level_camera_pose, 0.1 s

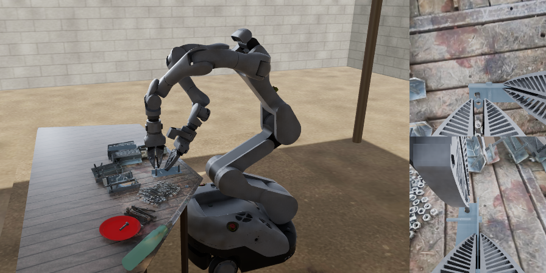R -194 824 1782, -51 84 -20, -36 0 93, 3. L -244 788 1738, 0 100 1, 93 -1 36, 14. Base. Camera 854, 0 34 94, 100 0 0
R451706696449584480464500593003 L439697684500600501593499536014 B500500500

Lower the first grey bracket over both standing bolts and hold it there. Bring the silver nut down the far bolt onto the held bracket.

R451706696449584480464500593000 L439697684500600501593499535000
